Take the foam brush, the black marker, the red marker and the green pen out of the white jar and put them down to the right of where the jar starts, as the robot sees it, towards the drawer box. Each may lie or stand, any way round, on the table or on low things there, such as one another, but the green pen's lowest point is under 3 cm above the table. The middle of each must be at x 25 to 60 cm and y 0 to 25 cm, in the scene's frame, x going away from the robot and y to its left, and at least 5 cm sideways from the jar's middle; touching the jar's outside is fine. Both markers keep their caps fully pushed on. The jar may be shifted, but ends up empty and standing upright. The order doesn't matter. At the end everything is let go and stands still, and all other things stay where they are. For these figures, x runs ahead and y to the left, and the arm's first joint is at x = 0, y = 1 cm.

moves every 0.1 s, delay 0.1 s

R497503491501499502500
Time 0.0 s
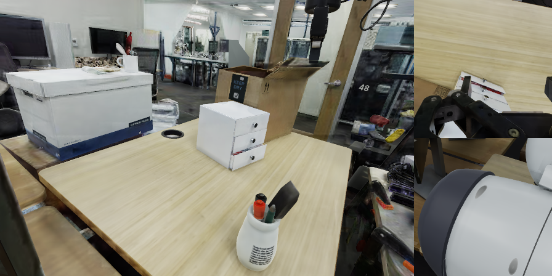C523 R568504390507599487455491411087e659413329

R494506483503497503500
R487513462506494508492
R483518448509492511492
R482523438510491513488
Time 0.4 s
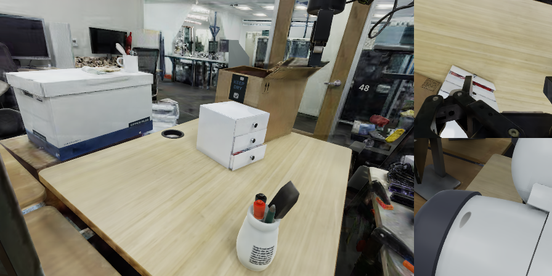C523 R564507380500600493462493408082e665415326

R482523438510490512494
R479522439510490513489
R478522439510491513493
R480522439510491513489
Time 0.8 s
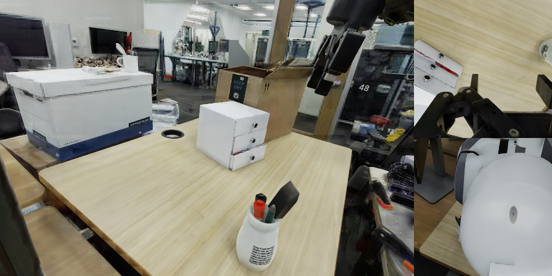C523 R555516354482598506478502403068e678420320

R480522440510490512493
R479521439510490513489
R478523439509491513494
R480521446509492511491
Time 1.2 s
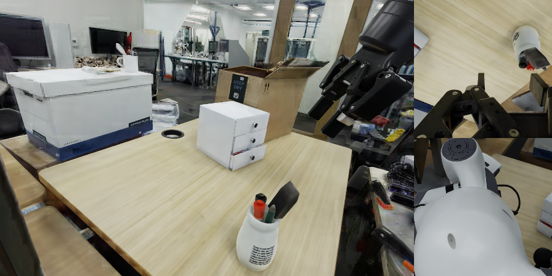C523 R547524328463592516492513401055e679421317

R482518453508493509500
R486510470506495507494
R491507481503497505500
R496503495
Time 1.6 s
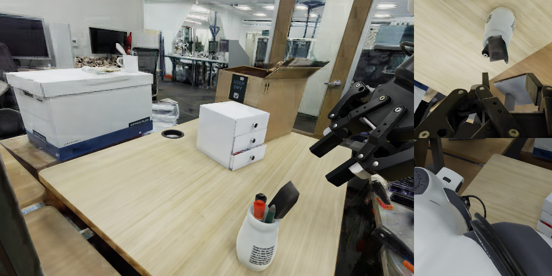C523 R541531310450585520499522403047e672420310

R498501498
hold
hold
hold
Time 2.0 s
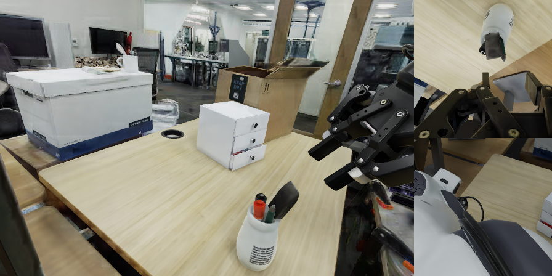C523 R540531309449584520499523403047e670420308

hold
R499507504
R497513508
R495523512
R493527513
R494528510
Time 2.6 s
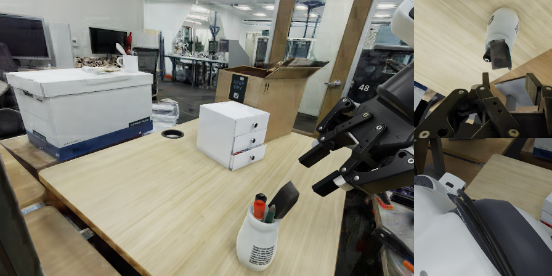C523 R539537313450584520499523403047e664419306

R494525507
R495521503
R495519503
R496513502
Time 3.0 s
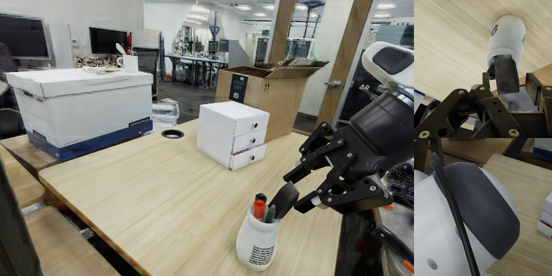C523 R537547316449584520499523403047e651420301

R498509501
R500503499499500501460
R500502499499500501460
R500501500500500500460
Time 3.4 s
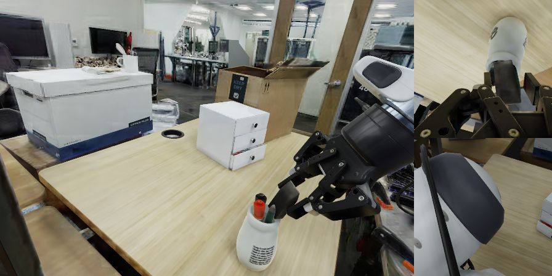C523 R536550316449584520499522403044e646421299

R500501500500500500465
R500500500500500500474
R501501500500500500478
R501500500500500500478
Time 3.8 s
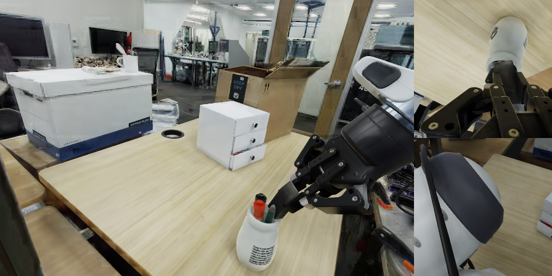C523 R536550317449584520499522403022e647420299

R501493498500500500478
R502485496
R504466491
R505451488
R510438485
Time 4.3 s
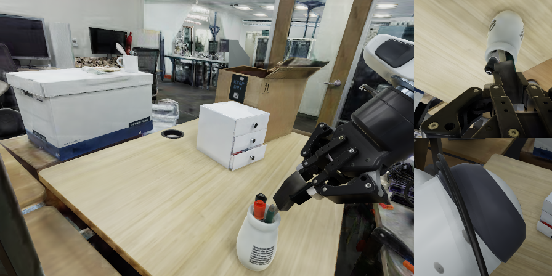C523 R537542314449584519499522402022e656420304

R513435484
R517447495500500492490
R517460504500500485490
R514498523500500473490
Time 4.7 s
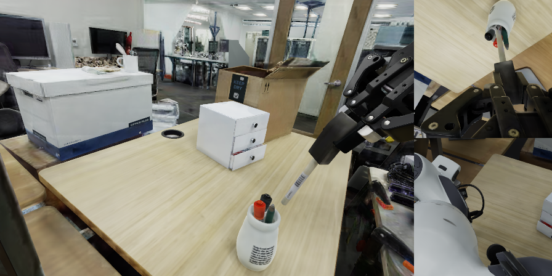C523 R543519310454586520500523403022e677421315

R513530536500500466490
R510551544500501462490
R506544543500501463490
R510538539501500463490
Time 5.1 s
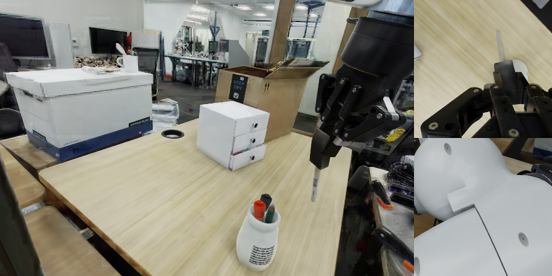C523 R550532326501598521511520403022e655415323

R510539540501500463490
R509543543501500463490
R507542543501501463490
R507540542501501463490
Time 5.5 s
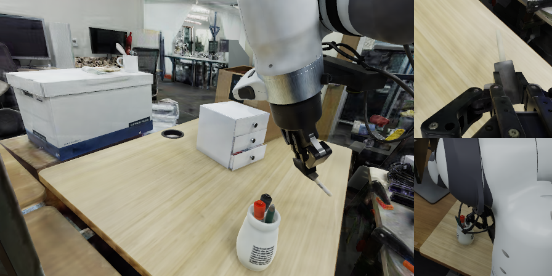C523 R556550344553582521520512403022e614421338

R507538542501500462490
R505540538501500467490
R502542533501500471490
R499534518501499484490
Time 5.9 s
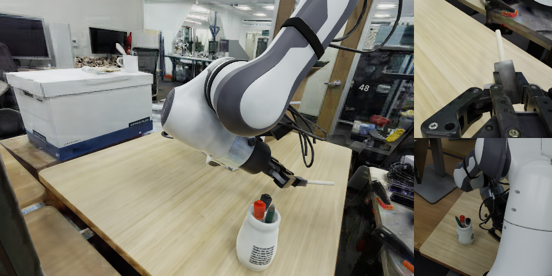C523 R561569360587545521523502403022e582448353

R496526507501500494490
R496511499
R498505500
R499505500500500500516
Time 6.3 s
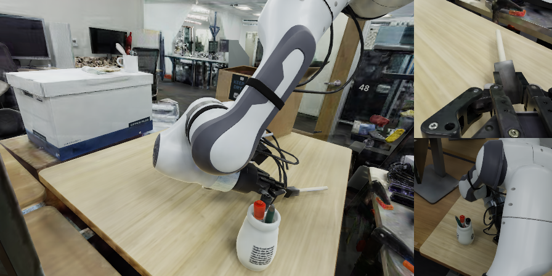C523 R561579364591536522523500403022e574463354

R499502500500500499516
R499499500500500500516
R499499500500500500509
hold
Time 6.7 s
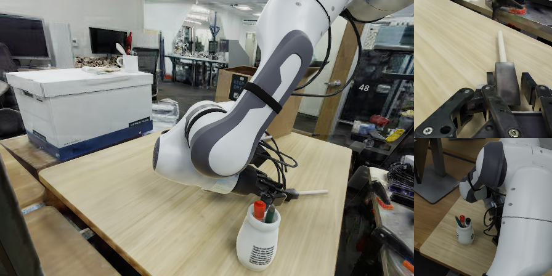C523 R561580364591536522523500403037e574464354

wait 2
R497492499499500503500
R496485499499500506500
R493468496498500513500
R491458493497500518500
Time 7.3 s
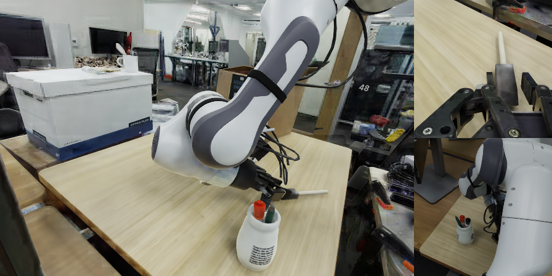C523 R559576363588542521523501403038e577457353

R488456479500501527500
R487461467503503532500
R488470457506503534495
R488472458507503533495
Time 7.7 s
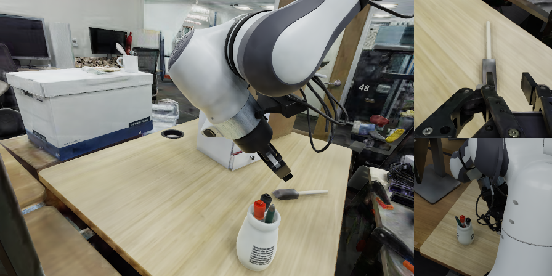C523 R552560356569569520520509402038e594433349

R486474458507504533495
R487473458507504533500
R486473458507504533500
R486473459507504533500
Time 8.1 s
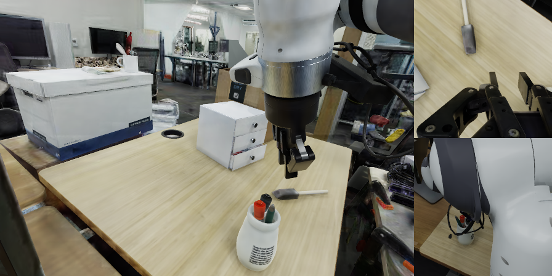C523 R544548338529592526506526404030e621416334

R484477458507504533500
R483480458508504533500
R483491460507503530500
R483499464506502527500
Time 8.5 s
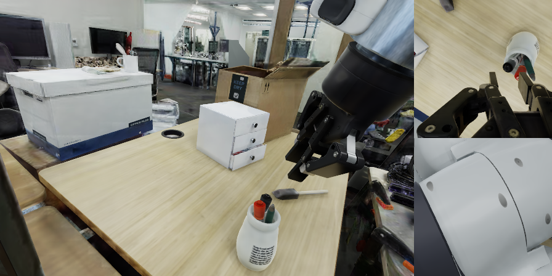C523 R536536317480591536483533407031e643413323

R485504477504501518500
R490505485502501511500
R494502495501501504500
R497501498
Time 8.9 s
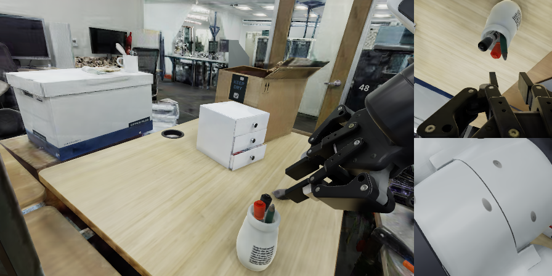C523 R531537307460582541473532409031e644414319

hold
hold
hold
hold
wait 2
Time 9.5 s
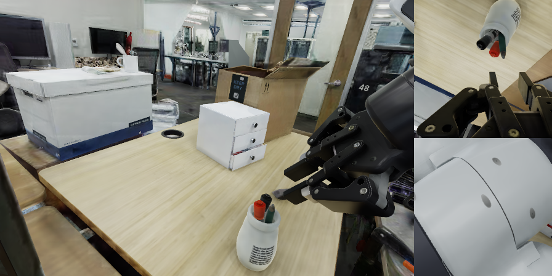C523 R531537307460582541473533409031e643414320

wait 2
R499507503499500500500
R497514506
R495526509497500500500
R495530511497500500500
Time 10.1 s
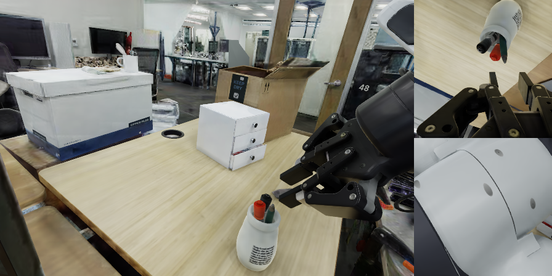C523 R530541309460582541473532409031e639414321

R497527509
R500520506
R501511501
R501507501
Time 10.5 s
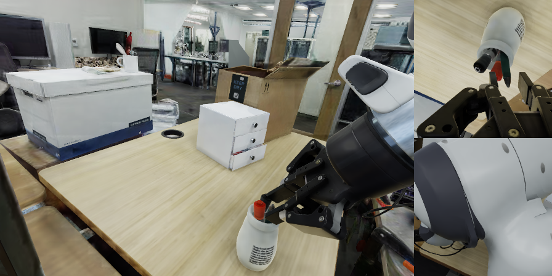C523 R530551312460583539473530408031e628415327

R500503501500500500469
R500502501500500500469
R500500500500500500472
R501500500500500500481
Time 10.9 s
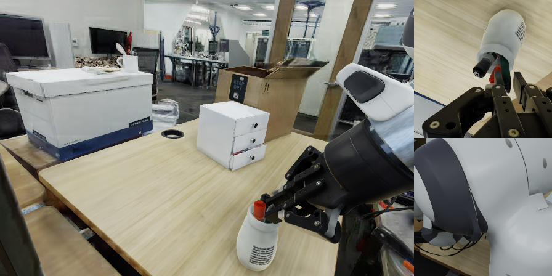C523 R530552313460583539473530408014e626415328

R501500500500500500490
R501500500500500500490
R500493499500500500490
R499486498
R498467496
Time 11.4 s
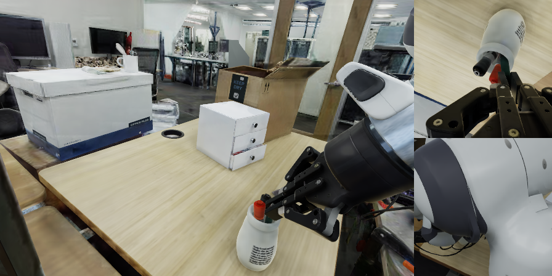C523 R529551312460583539473530408010e628415327

R498455494
R497445489
R498445485
R498457495498499491490
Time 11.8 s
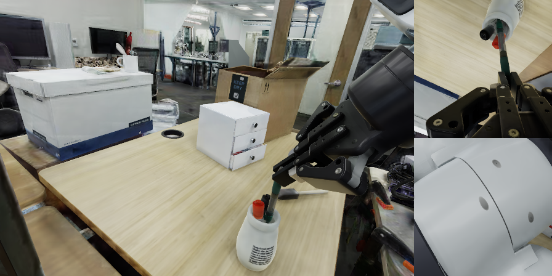C523 R528532309459583539473530408010e644414320

R499467507497498485490
R502504530494498475490
R506532542494496469490
R507548548492496466490
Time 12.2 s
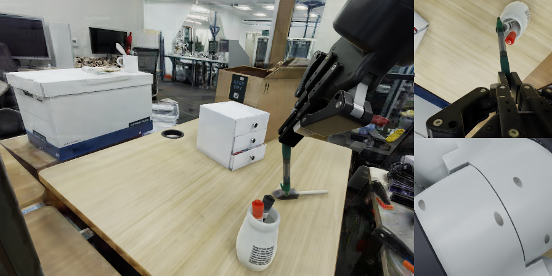C523 R529526316482592535484532407010e644414323

R503541547492496468490
R505536545493496468490
R506538545494496468490
R504540547494496468490
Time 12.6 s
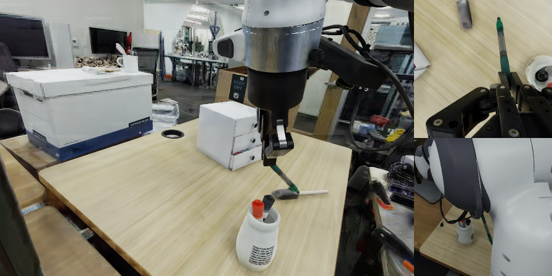C523 R533544336526593525504525403010e616419336

R503538548494496468490
R503537547494496468490
R502537548494495468490
R501538540495496473490
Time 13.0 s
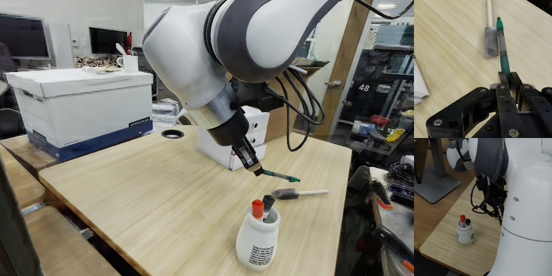C523 R537562356565573520518510402010e589440349

R499538531497497479490
R498530516498498489490
R497523507499499496490
R497512501
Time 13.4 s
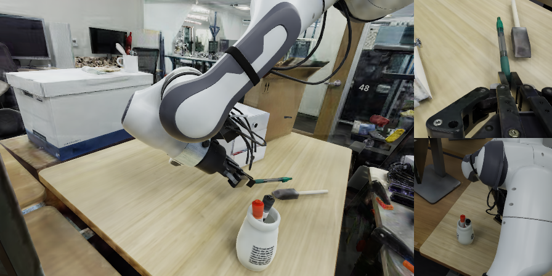C523 R538578367581555519523500403010e573464354

R498507501
R499504501500500500514
R499502501500500500513
R499500501500500500513
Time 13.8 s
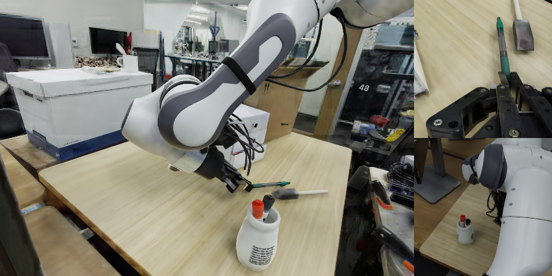C523 R538580367581555519523500403013e572466354

hold
hold
hold
R498493499500500503500
